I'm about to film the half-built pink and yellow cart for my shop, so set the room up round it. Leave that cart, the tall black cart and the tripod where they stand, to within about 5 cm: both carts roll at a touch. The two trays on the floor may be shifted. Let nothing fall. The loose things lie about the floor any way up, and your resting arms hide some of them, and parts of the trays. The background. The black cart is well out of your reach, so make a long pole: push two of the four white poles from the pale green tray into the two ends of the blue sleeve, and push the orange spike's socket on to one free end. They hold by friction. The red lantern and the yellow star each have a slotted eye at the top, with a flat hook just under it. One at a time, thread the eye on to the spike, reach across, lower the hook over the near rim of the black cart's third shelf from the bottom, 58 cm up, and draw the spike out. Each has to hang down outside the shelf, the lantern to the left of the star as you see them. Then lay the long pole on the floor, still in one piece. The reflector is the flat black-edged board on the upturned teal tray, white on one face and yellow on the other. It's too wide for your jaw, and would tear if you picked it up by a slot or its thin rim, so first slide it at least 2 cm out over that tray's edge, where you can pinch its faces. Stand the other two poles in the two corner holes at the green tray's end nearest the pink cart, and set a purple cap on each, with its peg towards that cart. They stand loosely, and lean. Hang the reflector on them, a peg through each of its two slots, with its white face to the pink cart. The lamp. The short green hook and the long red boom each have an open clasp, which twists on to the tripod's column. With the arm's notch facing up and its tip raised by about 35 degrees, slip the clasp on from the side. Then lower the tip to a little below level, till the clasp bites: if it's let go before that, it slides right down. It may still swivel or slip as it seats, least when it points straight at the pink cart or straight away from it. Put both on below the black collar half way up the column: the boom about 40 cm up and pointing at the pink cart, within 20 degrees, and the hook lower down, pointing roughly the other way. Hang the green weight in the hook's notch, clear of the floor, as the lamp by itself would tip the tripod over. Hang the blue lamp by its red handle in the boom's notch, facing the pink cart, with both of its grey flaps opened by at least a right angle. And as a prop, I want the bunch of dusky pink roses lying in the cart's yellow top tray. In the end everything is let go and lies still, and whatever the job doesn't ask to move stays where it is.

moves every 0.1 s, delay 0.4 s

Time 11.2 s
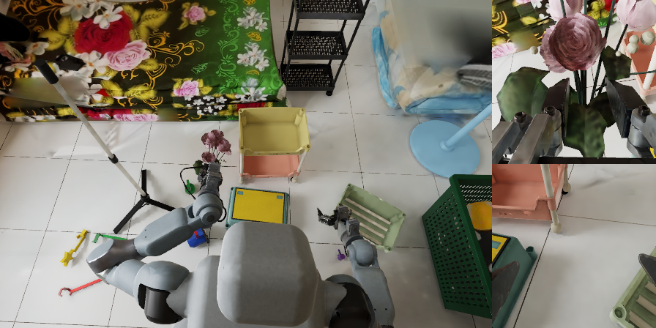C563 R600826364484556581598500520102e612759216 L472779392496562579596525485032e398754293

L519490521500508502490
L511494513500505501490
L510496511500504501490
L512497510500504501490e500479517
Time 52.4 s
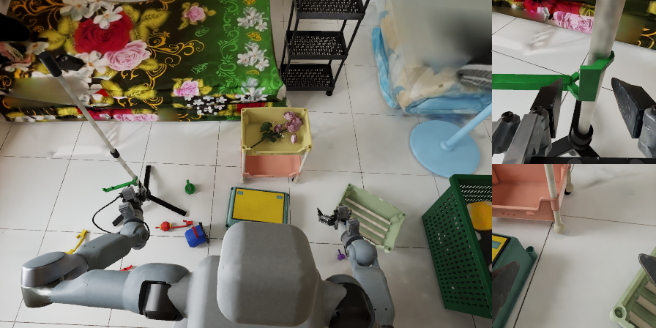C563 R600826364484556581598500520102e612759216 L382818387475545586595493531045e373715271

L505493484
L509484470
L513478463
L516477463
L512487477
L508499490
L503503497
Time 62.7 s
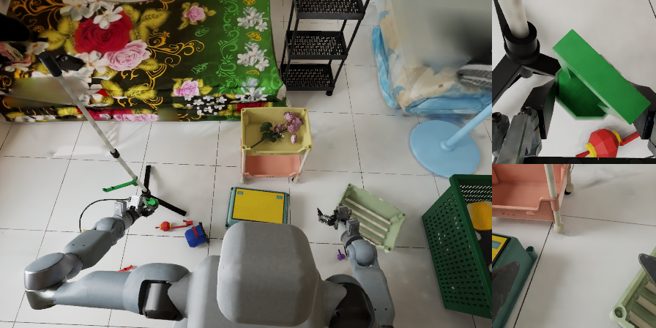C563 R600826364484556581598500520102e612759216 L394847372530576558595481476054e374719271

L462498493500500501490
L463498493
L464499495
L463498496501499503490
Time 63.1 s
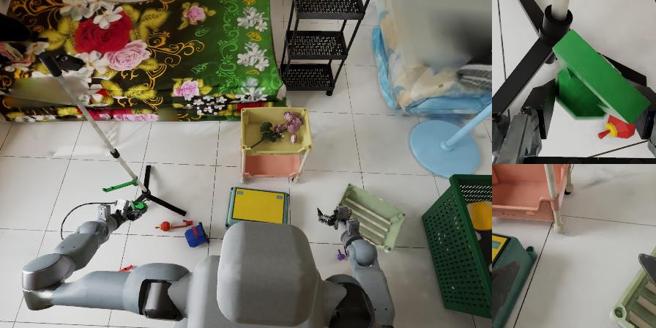C563 R600826364484556581598500520102e612759216 L381846368532575558595479475054e374718270

L462497497500500504490
L464496499500500504490
L463493504500500504490
L462491506499500505490
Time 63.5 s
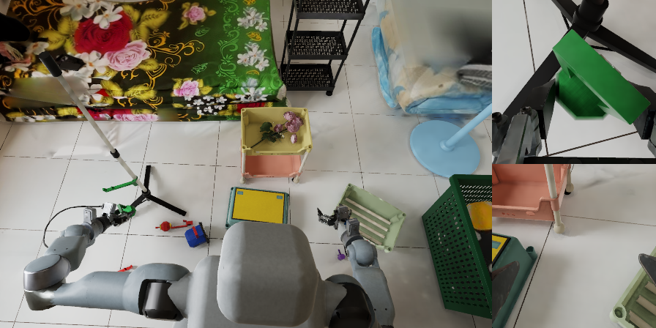C563 R600826364484556581598500520102e612759216 L369847364532576557595479475054e374719270

L464490508500500506490
L469485516499501508490
L476483521497502508490
L478479526498502507490
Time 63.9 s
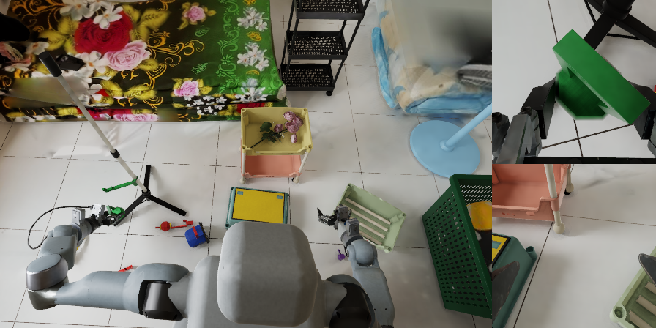C563 R600826364484556581598500520102e612759216 L353846363527580554595485474054e375721272

L484483518500501504490
L488480524498503506490
L489476533494505510490
L492475534499503507490
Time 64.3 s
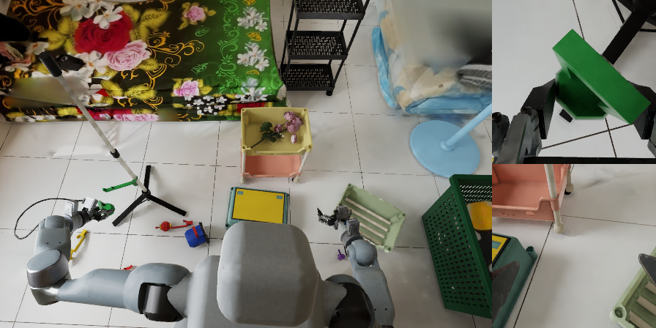C563 R600826364484556581598500520102e612759216 L346842368521585549595493471054e375721275

L498484520503500501490
L499497502
hold
L499497502
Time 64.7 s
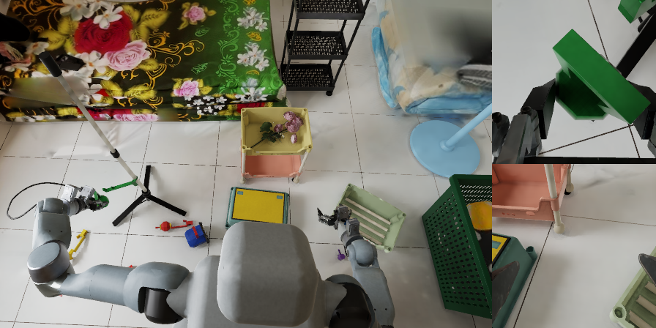C563 R600826364484556581598500520102e612759216 L341834378515589544594501466054e376721278

L498497502
L498497502
L498497502
L499497502
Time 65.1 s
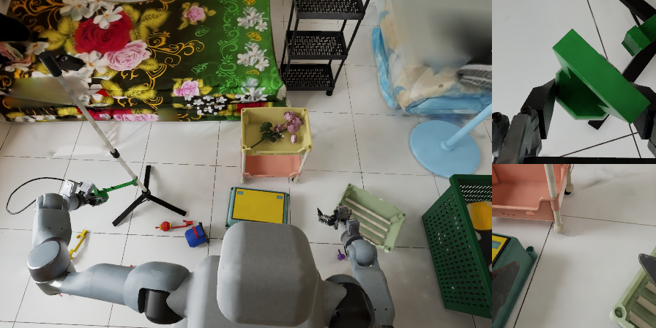C563 R600826364484556581598500520102e612759216 L341834378515589544594500466054e376721279

L499497502
L503496504501500501490
L507494506
L511493507501501500490
L511493507501502500490
L512493508
L514494509
L511495507
L510497506
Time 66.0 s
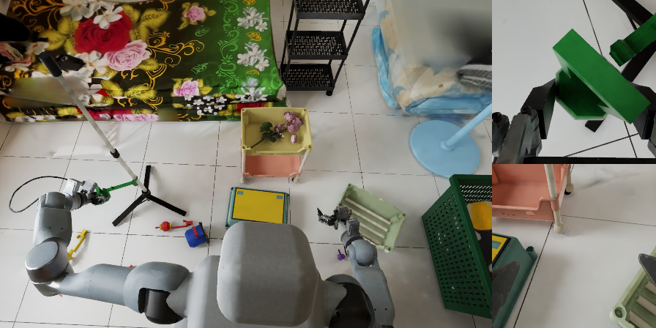C563 R600826364484556581598500520102e612759216 L345833379515589544594501465054e375719278

L507497505
L509496506
L508496506
L504499505
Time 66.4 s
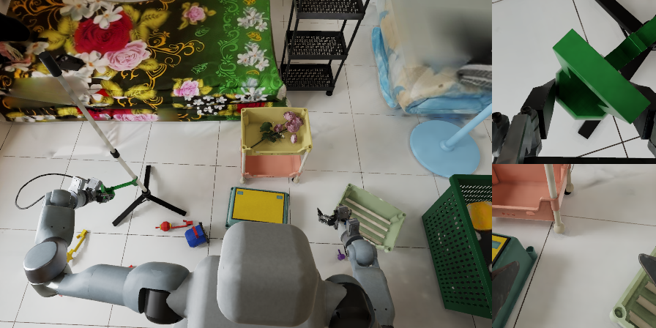C563 R600826364484556581598500520102e612759216 L349833381515589543594502465054e375718278

L501502504
L501504504
L500504503
L499501503
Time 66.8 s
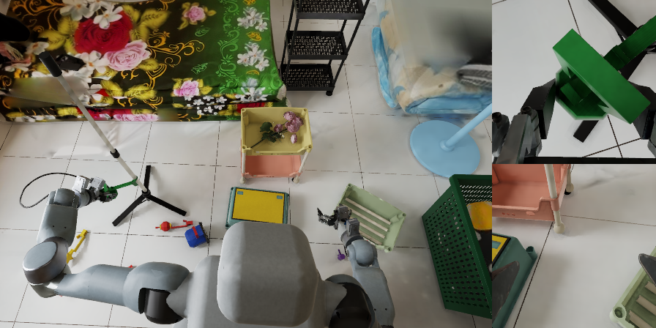C563 R600826364484556581598500520102e612759216 L352833382515589543594501465054e375719278

L498499502
L498498502
L498498502
L498498502
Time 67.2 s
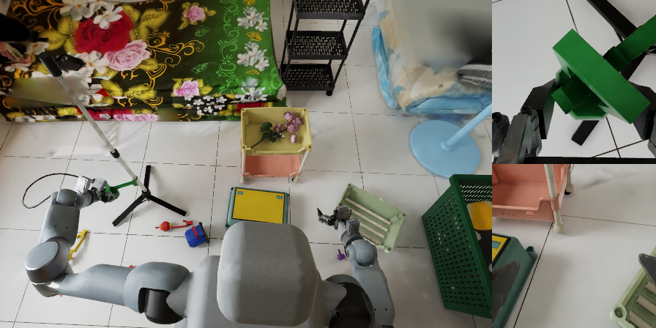C563 R600826364484556581598500520102e612759216 L353835382515589544594501465054e375720278

L498498502
L499498502
L499498502
L499498502
L499500502
L499503502
L499504502
L498504502
L498504502
L499504502
L499504502
L500500500
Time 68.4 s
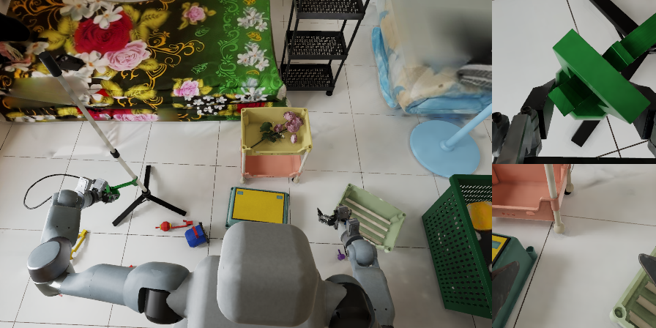C563 R600826364484556581598500520102e612759216 L353837382515589544594501465054e376721279

L500500500
hold
hold
hold
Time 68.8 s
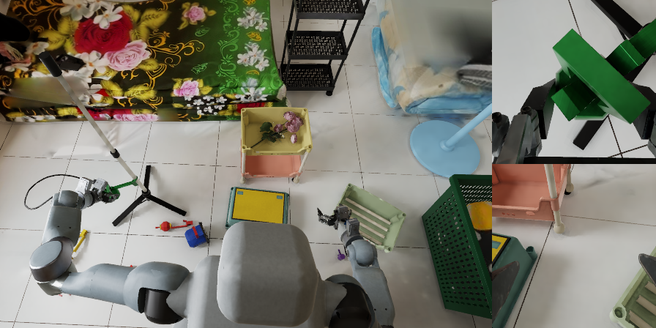C563 R600826364484556581598500520102e612759216 L352838383515588545594502465054e376722279

L500500500500500500530
L500500500500500500530
L500500500500500500527
L500501500500500500509
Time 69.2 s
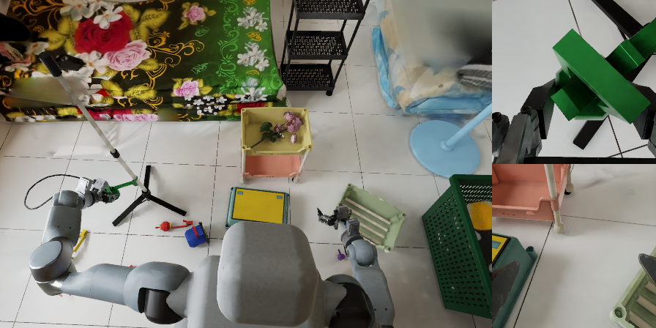C563 R600826364484556581598500520102e612759216 L352838383515588544594502465054e376722279

hold
hold
hold
hold
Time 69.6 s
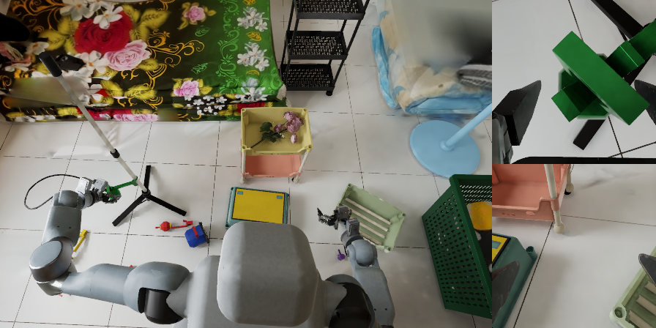C563 R600826364484556581598500520102e612759216 L352838383515588545594502465083e375721279

L498484492
L495468485
L492459483
L497462483
L502479489
L502495495
L505503498
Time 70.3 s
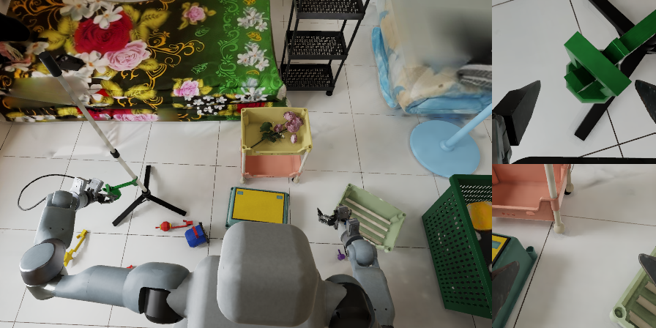C563 R600826364484556581598500520102e612759216 L350827379514588545594502466083e374713275

L502502499
L501501499
hold
L501501498
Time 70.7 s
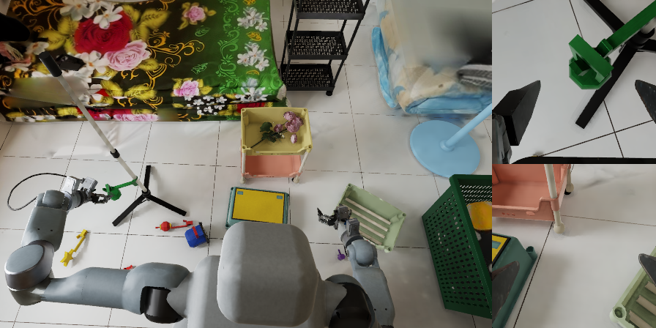C563 R600826364484556581598500520102e612759216 L350822376515588545594502465083e372705273

L500501498
L501502499
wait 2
L495509491498502502500e500501500
L483531468495506509500e500503500
L468556437490513517500e500505498
L460574405485520521500e500507498
L460576383483526520500e501509497
L465569368480531517500e501509496
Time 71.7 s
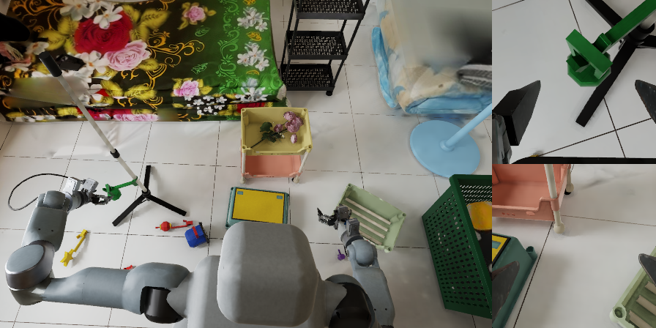C563 R600826364484556581598500520102e612759216 L347825373512590543592507461083e372706273

L474556362479532511500e501509495
L484540372480528505500e501508494
L490525392483522502500e500506495
L495512431489514500500e500503497
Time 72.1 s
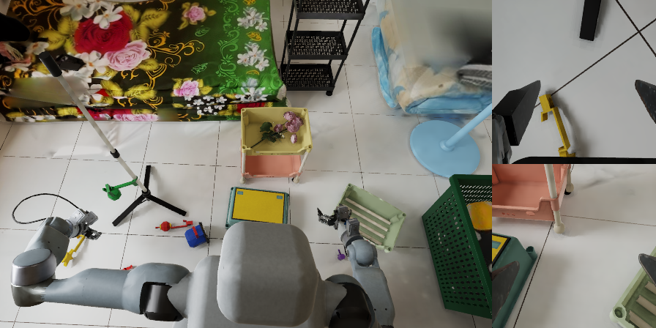C563 R600826364484556581598500520102e612759216 L332856326497598518562516423083e372709271

L498504469495505500500e500501499
L498501493
hold
hold
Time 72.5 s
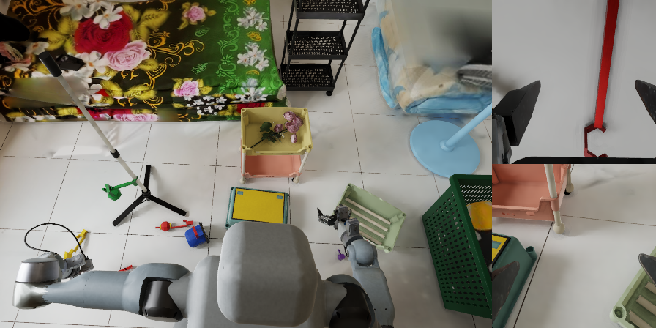C563 R600826364484556581598500520102e612759216 L330865291497600499538501408083e372711270

hold
L500513500500500500460
L501524501500500501460
L502527502500500501465
L499520504500500501485
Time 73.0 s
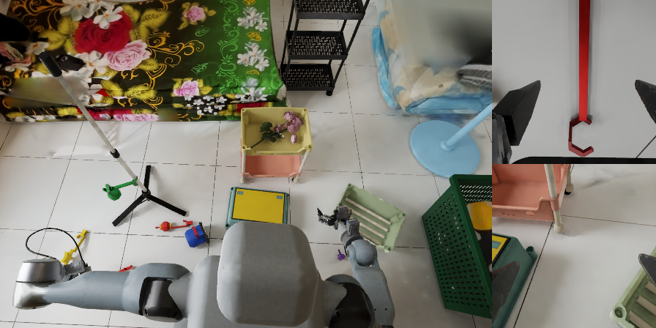C563 R600826364484556581598500520102e612759216 L329866290496600499538501407078e373714269

L496511503500500501495
L497508503
L498509501
L500510501
